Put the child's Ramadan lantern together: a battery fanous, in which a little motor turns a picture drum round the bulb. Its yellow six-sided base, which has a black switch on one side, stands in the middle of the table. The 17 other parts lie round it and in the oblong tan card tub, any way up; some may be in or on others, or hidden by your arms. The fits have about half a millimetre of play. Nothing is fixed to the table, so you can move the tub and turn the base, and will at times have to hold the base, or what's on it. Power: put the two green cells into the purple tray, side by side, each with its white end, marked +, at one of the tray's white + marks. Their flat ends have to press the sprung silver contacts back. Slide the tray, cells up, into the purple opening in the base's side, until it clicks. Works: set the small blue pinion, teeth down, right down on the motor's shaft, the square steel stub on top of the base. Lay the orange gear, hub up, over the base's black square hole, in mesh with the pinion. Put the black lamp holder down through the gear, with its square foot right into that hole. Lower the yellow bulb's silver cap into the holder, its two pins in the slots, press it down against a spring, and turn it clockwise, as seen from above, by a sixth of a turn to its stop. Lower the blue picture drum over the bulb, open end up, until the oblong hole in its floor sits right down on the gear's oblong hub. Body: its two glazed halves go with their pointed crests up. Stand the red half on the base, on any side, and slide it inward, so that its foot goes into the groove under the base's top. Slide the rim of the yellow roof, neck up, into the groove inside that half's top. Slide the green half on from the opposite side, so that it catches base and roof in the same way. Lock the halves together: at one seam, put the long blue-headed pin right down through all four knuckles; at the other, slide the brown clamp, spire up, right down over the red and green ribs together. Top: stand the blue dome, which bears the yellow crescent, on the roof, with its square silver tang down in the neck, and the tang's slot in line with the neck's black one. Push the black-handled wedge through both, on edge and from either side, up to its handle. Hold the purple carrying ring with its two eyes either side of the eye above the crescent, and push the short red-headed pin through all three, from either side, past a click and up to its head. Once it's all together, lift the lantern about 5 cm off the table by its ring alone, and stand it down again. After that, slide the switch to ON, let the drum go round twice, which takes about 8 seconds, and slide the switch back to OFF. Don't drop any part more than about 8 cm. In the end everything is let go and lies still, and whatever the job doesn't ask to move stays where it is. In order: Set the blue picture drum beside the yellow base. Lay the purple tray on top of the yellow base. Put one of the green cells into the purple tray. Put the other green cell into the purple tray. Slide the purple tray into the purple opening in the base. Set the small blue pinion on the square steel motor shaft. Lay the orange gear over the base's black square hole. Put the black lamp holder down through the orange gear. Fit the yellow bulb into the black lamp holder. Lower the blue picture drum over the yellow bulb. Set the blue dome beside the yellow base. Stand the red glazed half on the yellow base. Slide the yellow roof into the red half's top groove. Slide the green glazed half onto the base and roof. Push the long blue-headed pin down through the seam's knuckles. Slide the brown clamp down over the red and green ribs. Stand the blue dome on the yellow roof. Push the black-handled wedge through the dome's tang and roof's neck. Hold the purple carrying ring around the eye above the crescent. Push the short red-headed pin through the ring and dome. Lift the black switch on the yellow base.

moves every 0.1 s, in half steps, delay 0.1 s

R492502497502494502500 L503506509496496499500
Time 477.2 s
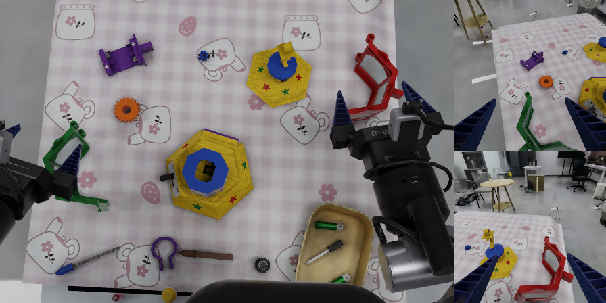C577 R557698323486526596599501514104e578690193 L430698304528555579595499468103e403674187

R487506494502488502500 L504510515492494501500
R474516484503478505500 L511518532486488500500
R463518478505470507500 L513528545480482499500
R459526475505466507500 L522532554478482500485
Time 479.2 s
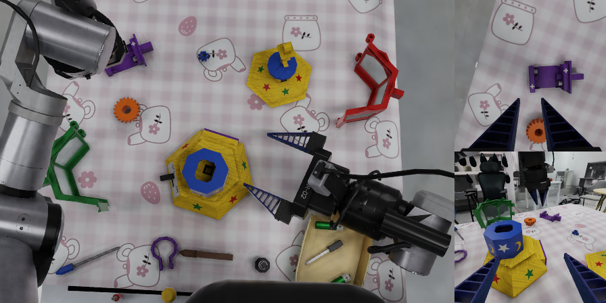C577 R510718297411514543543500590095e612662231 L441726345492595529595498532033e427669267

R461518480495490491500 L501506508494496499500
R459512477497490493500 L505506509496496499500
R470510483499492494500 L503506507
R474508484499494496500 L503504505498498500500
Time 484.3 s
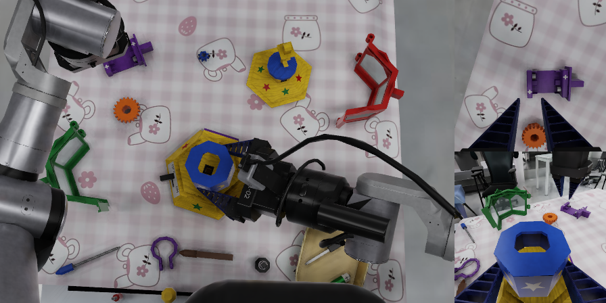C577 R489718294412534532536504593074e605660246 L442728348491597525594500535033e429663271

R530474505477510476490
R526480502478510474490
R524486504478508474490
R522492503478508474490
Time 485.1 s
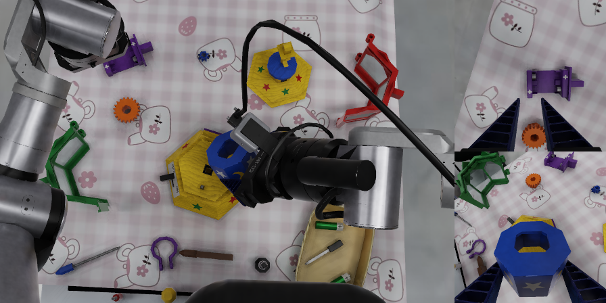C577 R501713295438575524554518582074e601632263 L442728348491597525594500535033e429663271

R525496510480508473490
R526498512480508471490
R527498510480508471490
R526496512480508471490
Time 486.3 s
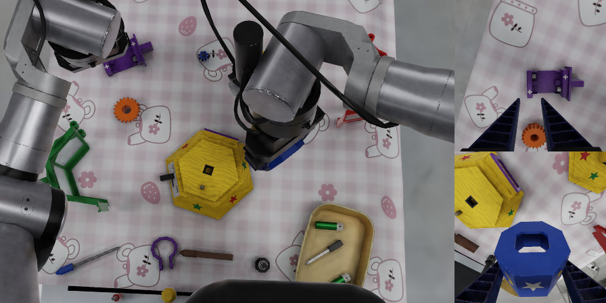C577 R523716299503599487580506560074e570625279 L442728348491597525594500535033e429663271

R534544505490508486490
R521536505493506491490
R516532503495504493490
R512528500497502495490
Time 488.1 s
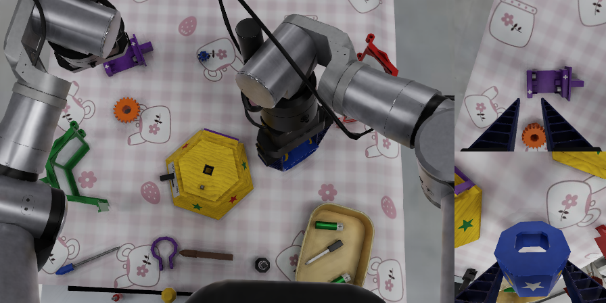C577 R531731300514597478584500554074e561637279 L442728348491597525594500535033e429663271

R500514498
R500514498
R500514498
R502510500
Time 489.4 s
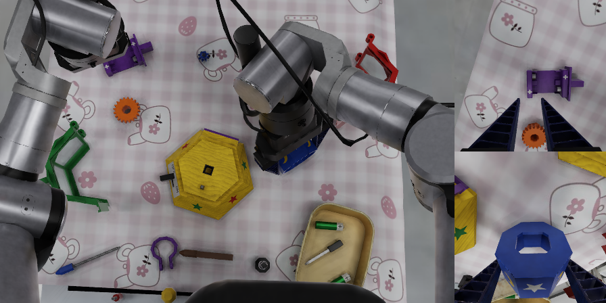C577 R531736300514597478584500555084e560639279 L442728348491597525594500535033e429663271

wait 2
R500494500
R500488502
R495470507
R492456509
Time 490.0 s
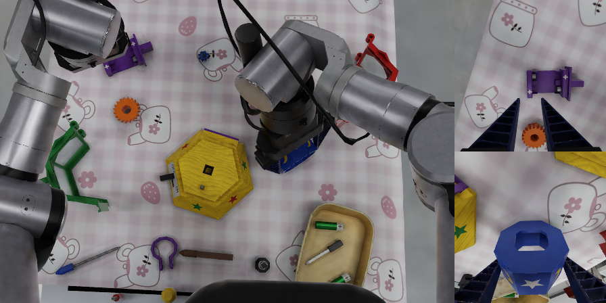C577 R532734301514597478584500554084e560638279 L442728348491597525594500535033e429663271

R492458511
R492464509
R495478505
R498492502
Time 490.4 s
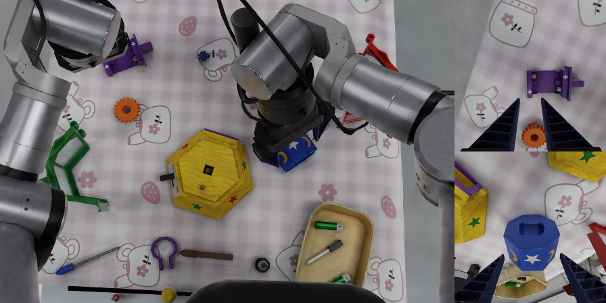C577 R530727302514597478584500555084e560635279 L442728348491597525594500535033e429663271

R500498500
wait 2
L498510502
L497518504
L497528504
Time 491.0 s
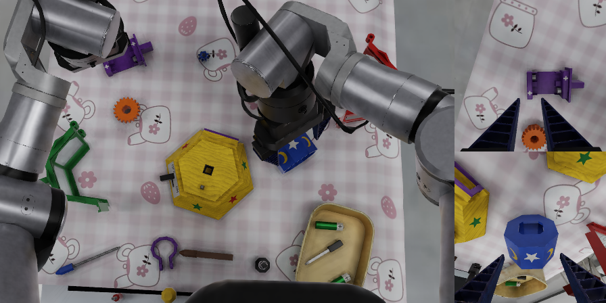C577 R530726303514597478584500554084e560635279 L441729348491596525594499535033e429664271

L497530504
L497526504
L499516504
L499512504
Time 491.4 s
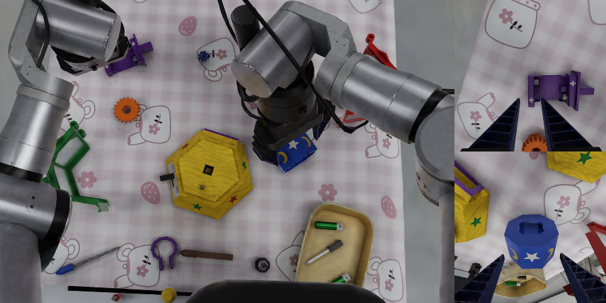C577 R530726302514597478584500554084e560635279 L440734349491597524593500536033e431664271

L499512506
L499512504
L502508502
L502508502
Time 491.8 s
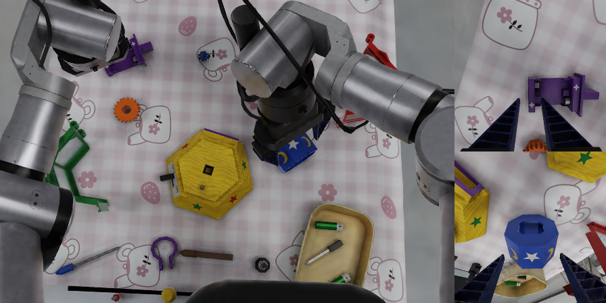C577 R530726302514597478584500554084e560635279 L440737349491597524593500536033e432664272

L502506502
L502506502
L501506504
L502504502
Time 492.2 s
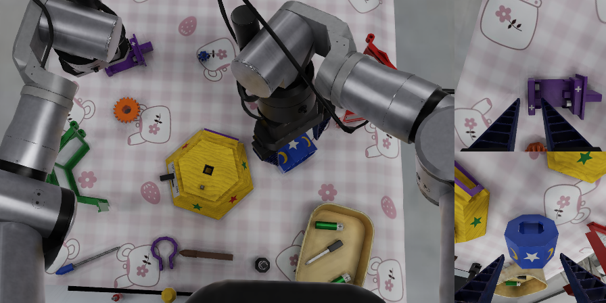C577 R530726302514597478584500554084e560635279 L440738350491597524593500536033e432664272

hold
L502498502500500502466
L502498502500500502466
L502500500500500500482
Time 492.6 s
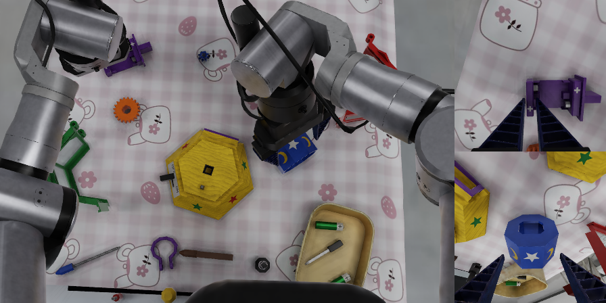C577 R530726302514597478584500554084e560635279 L440738350491597524593500536014e433664272

L502500500500500500490
L502500500500500500490
L502500500500500500490
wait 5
R500492498 L500492500
R501484496500504500500 L500484500
R505474481500514500500 L509462508500498498490
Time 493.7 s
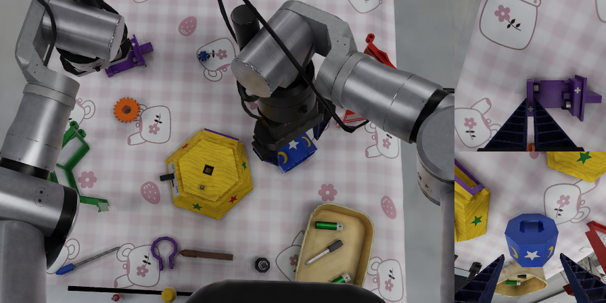C577 R530725302514597478584500554084e561634279 L440738349490597524593501535010e433663273

R509468467500520500500 L520442515499494496490
R513472459500522500500 L535434522499492496490
R513478458500524500500 L542440519497490493490
R510484461500522502500 L538452514495492493490
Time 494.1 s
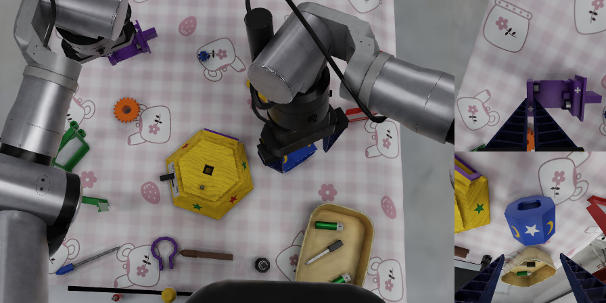C577 R532719296511597477592499539084e569630278 L445727352491597522592499540010e436658276

R510492463498522502494 L542462492493488493490
R510496461498526500494 L553470470489482492490
R509498469500522500500 L547478475491488492490
R506498475500518502492 L543488470493490493490
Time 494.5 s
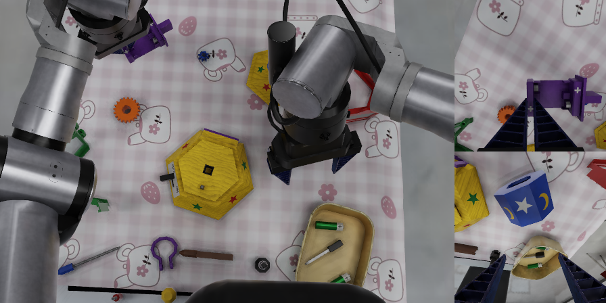C577 R535717289506597475598499521079e578628276 L454720349494599515587498549010e441653279

R506500475500520500493 L544496454493486493490
R508502473500522500500 L549500445493488493490
R505502481500514502500 L530498466495492495490
R505502481500514500492 L532498467498492498490e489514492
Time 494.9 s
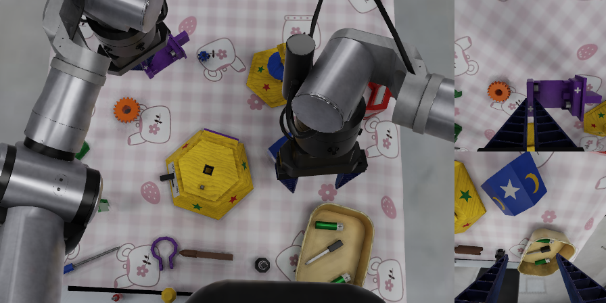C577 R536717284502597474600500507073e585627274 L463719340497600509582497557010e442658277

R504500476500520500492 L540498454498486500490e486520488
R508500473500522500495 L543502446497490504490
R507502481500514500500 L528500466
R505502481500514502492 L528500464504494503490
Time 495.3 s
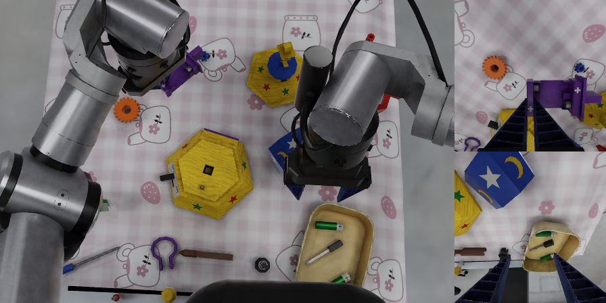C577 R537716280499597474600499493065e589626271 L470719332496600506576499564010e441661275

R506502477500520502492 L533500448505486507490e466496499
R510502473500522500495 L537502443507490509490
R505502483500514500500 L523500467505496507490
R505502483500514500492 L520500461503498505490
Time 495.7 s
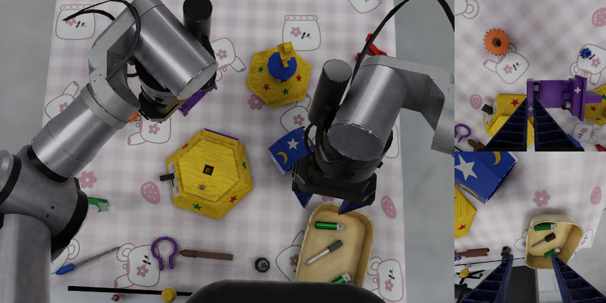C577 R539717275495597475598500479058e596626268 L478719322492599509570499571010e437662274

R506502477500520500492 L521498445505492507490e477482506
R510502473500522500495 L527498435507494507490
R507500483500512500500 L514498462507498505490
R505500483500512500492 L513498458503500505490e493482507
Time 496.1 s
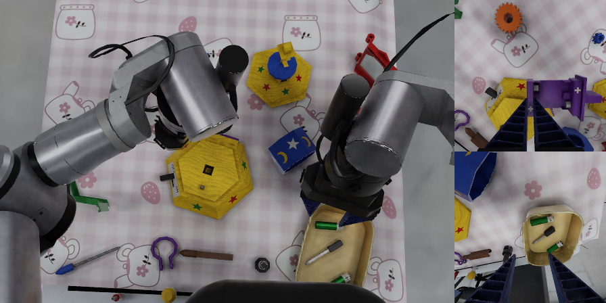C577 R540717271491597475594500466050e600625264 L482719311487598512566500575010e434660275

R506502477500520500492 L515498442505494507490e494474511
R511502471500524500495 L521498434507496507490
R507502481500514500500 L513500458
R508502475500518500492 L513506459504500503490
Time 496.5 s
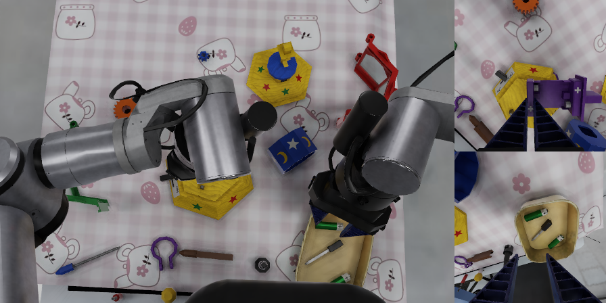C577 R541717267488597477588500453043e605624260 L485719300482597514563500578010e434657276

R510502465500532500492 L514510448505496505490e513486508
R515504456498534502489 L513512459e511480510
R514506454498534502493 L506512487
R516520448500536500493 L498506498
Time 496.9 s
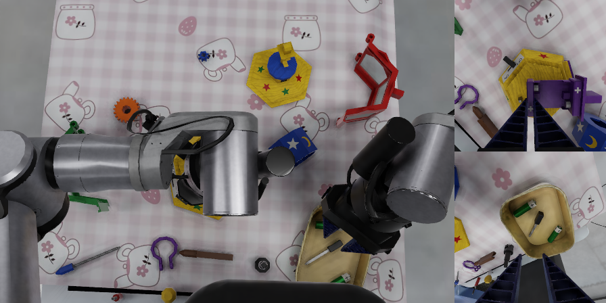C577 R543717262483597480578500437033e611622254 L488721292480597516561499579010e436655277

R517532446500532500500
R511522459496518499500 Le498462514
R507520469498512500500 Le497452518
R506526475500514500500 L497496506
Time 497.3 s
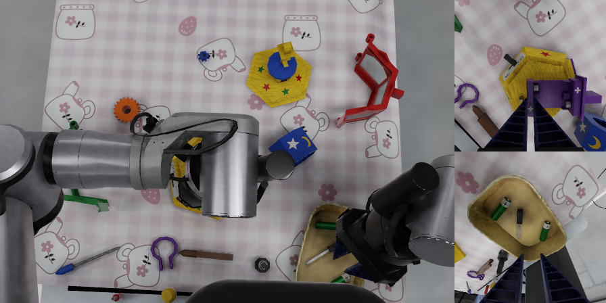C577 R546722253480597484561500421026e617622245 L488722291480597516561500579010e436652279

R507526469498514502500
R506520477500510502500
R505516479498508500500 Le502460512
R505512485498506500500 Le502452514
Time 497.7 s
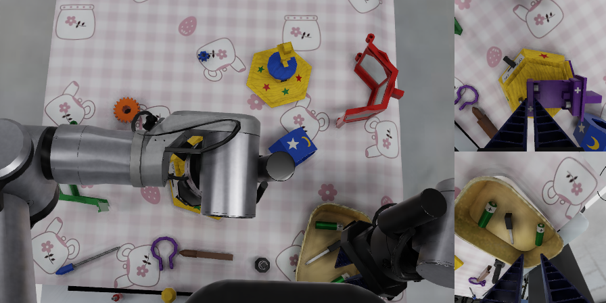C577 R548726249478597486554500416026e618623241 L488722291480597516561500579010e436648280

R502510486500506500500 L495498505
R502508488
R502508488498504500500
R504508490 Le505470507
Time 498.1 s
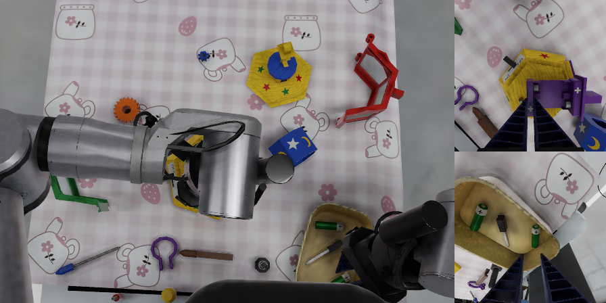C577 R548728247478597487551500414026e619624240 L488722292480597517562499579010e436643281

R504508490500504500500 Le505466507
R502508490 L499496506
R502504490
R499502494
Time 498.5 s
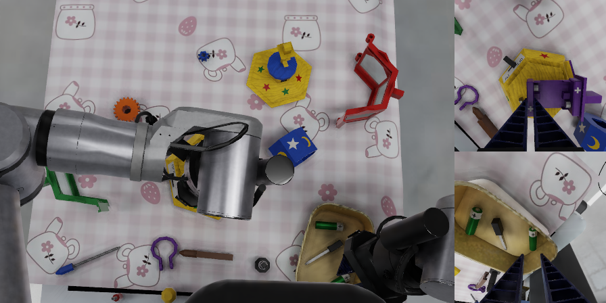C577 R549729246478597488549500413026e620624239 L488722292480597517562499579010e437639282

hold
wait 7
L500506500
L500512500
L498514500
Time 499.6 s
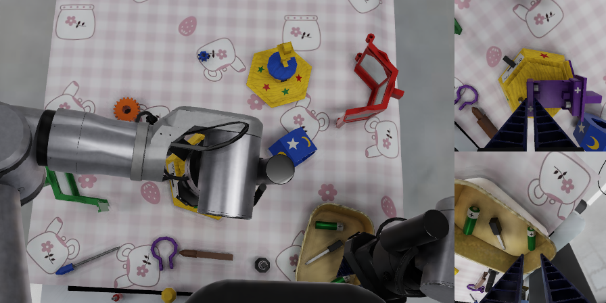C577 R549730245478597488549500413026e620625239 L488722292480597517562499579010e437639282

L498514498
L498512500e504492503
L498512500e506490503
L496506501
